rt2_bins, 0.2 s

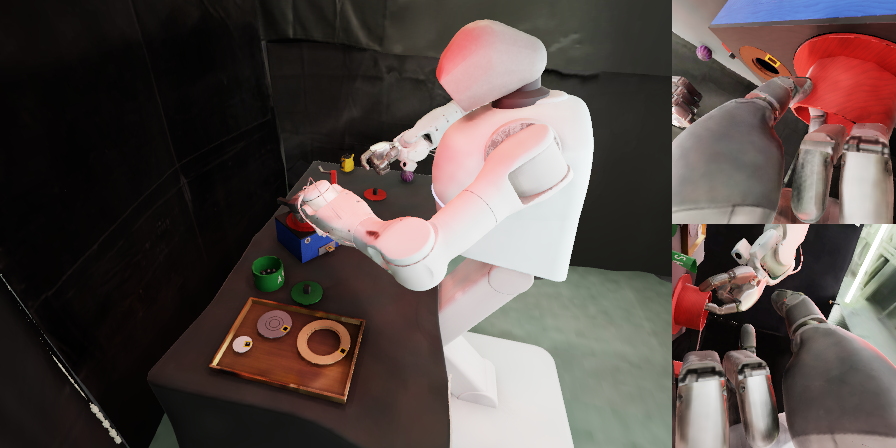R 375 -140 221, -3 99 -11, -94 1 33, 34, tips -47 -73 198, -44 -116 198, -24 -78 95, -3 -79 90, 15 -86 80. L 506 46 133, -9 -51 -86, 99 -16 0, 1, tips -40 89 189, -41 98 188, -26 77 97, -6 78 92, 12 85 81. Camera 159 968 784, 24 -78 -58, -95 -30 0

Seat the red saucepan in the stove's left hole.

0 128 128 128 128 128 128 159 128 128 128 128 128 128 128 128 128 128 128 128 128 128 128 128 128 128 128 128 128 199 124 122 131 126 135 131 128 128 128 128 128 128 128 128 128
